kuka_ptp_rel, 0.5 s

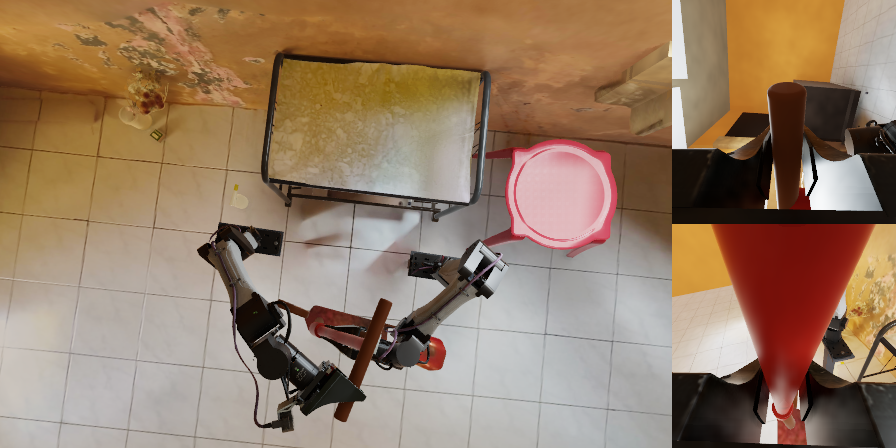R joints 146 78 48 48 66 -8, -202 16 332, 19 97 13, 97 -17 -16, 25. L joints -136 98 133 -35 -14 84, -275 -60 577, -54 -84 -1, -8 7 -99, 27. Camera -4 5 1546, 6 3 -100, 15 -99 -2

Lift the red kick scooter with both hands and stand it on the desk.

R: PTP_REL {A1 -4.39, A2 -3.76, A3 14.99, A4 -20.21, A5 1.97, A6 -1.64}
R: GRIP(0.0)
L: PTP_REL {A1 6.23, A2 -2.85, A3 -2.04, A4 17.17, A5 12.96, A6 6.88}
L: GRIP(0.0)
